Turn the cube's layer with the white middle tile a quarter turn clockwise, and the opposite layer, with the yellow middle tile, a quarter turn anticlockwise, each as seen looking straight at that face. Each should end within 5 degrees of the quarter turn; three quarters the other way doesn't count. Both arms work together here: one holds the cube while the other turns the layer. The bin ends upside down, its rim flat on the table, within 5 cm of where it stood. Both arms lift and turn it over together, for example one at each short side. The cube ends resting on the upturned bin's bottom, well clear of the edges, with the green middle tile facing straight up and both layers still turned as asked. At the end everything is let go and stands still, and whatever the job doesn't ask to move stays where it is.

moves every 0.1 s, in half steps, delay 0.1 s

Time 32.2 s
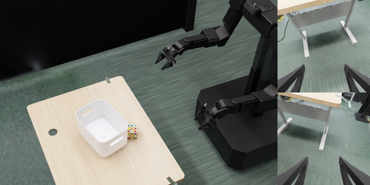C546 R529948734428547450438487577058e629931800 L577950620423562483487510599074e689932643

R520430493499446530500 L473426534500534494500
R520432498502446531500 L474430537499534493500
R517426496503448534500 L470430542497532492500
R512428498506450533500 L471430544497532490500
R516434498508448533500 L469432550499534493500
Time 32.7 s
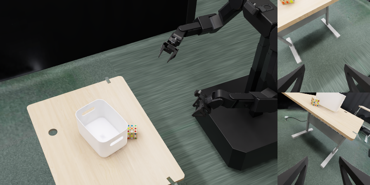C546 R536931731452529417414467539058e619918818 L571935632428569510519506598074e679926632

R516436498510450534500 L467434545497534492500
R514440502514452534500 L470444546496534488500
R517442500513452536500 L467448543495532487500
R517438500515452537500 L469454544495532487500e432434449
R520438498517454537500 L468456545496532488500e432422444
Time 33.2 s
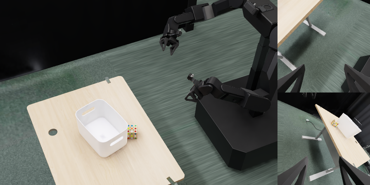C546 R542917730486527405420440495058e604901826 L565919647442575531551504586074e662917624

R524432495518454542500 L476462531488532487500
R531436493519452542500 L475462531490532487500
R531440493521454543500 L472464536493532486500e429418473
R528442494523456544500 L470462542493532486500e426406474
R530436495508466549500 L475458531487530488500
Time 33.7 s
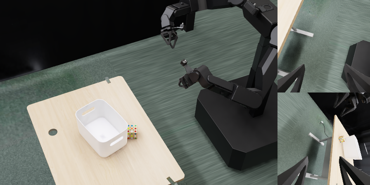C546 R547904730511544411455422456058e592885829 L559908661463582543577502564074e645899616

R528430496493476555500 L476454522491522490500
R529452503491484544500 L478464521496510494500e460424488
R525468502492488531500 L485472511e478438485
R518492503498492514500 L496490498
R516500504501496503500 L500500485
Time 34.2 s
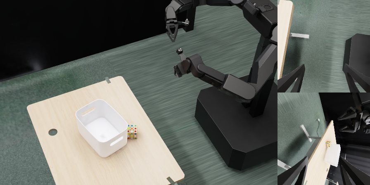C546 R550891728508543410494410456058e592877832 L555898667473586543586501552074e633882613

R509502504 L500500489
R511502505 L499500491
R511502505 L499500491
R511502505 L499500491
R508500501 L499498493
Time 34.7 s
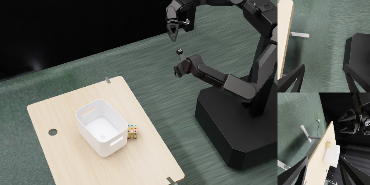C546 R550891729508544410494410456058e592877833 L555898667473586542585501552074e634881613

L499498497
hold
hold
B505500501
B510501501
B515501501
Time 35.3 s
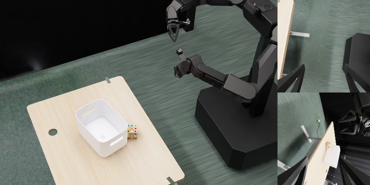C546 R551892729509544411495411456058e592877833 L555898666473587542585501553074e633881612

B519502502
B520502502
B520503502
B520503502
B520503502
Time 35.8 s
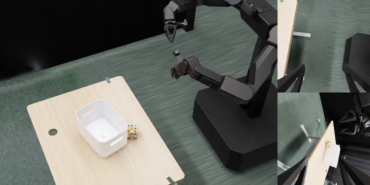C546 R546892726509544411495411456058e587877830 L550898663473587542585501553074e629881610

B520503502
B520503502
B520503501
B520503501
B519503502
